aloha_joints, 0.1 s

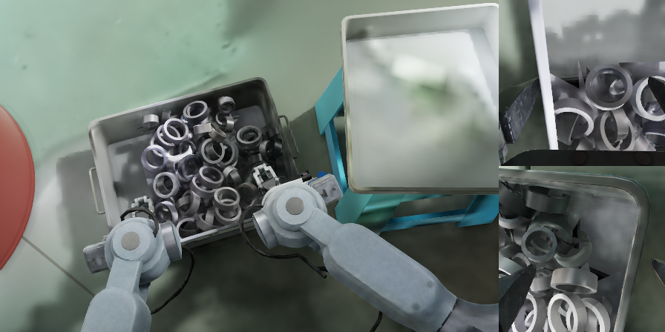R joints -49 77 -17 88 104 28 66, 446 -32 106, 39 4 -92, -88 -29 -38, 99. L joints 67 -73 -14 -97 -107 -27 -65, 417 203 103, 36 3 -93, 92 15 36, 91. Camera 105 61 1195, 36 -5 -93, -15 -99 0
[1.175, -1.277, -0.237, -1.693, -1.861, -0.472, -1.128, 0.89, -0.858, 1.336, -0.289, 1.531, 1.811, 0.489, 1.155, 0.98]

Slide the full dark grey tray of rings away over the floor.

[1.170, -1.276, -0.239, -1.697, -1.856, -0.472, -1.113, 0.88, -0.836, 1.350, -0.284, 1.505, 1.815, 0.486, 1.148, 0.88]
